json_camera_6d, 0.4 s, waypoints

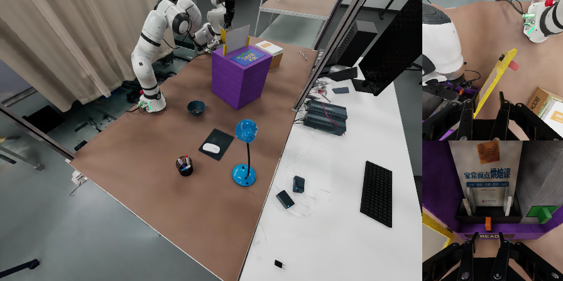R 118 -640 1345, 46 85 27, -77 53 -36, 46. L 143 -944 1256, 1 59 81, 51 -70 50, 45. Camera 861, -1 -59 -81
{"right": {"position": [0.118, -0.640, 1.345], "rotation": [0.448, 0.039, -0.893, -0.768, 0.528, -0.363], "gripper": 0.046}, "left": {"position": [0.143, -0.944, 1.256], "rotation": [-0.859, -0.410, 0.308, 0.512, -0.699, 0.499], "gripper": 0.045}}

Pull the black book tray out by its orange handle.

{"right": {"position": [0.151, -0.588, 1.362], "rotation": [0.438, 0.021, -0.899, -0.780, 0.506, -0.369], "gripper": 0.046}, "left": {"position": [0.143, -0.944, 1.256], "rotation": [-0.859, -0.409, 0.308, 0.512, -0.699, 0.499], "gripper": 0.044}}
